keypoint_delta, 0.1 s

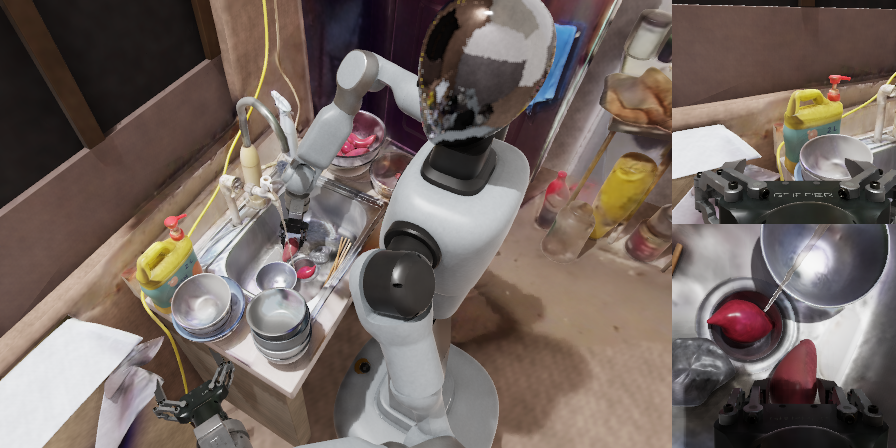R -160 1179 868, -17 97 -16, -98 -16 6, 48. L -296 797 317, -56 28 78, 81 1 58, 102. Camera 1039, -1 77 64, 100 1 0

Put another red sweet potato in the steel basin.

R501494500456493502542507497 L500500500504500503496500497
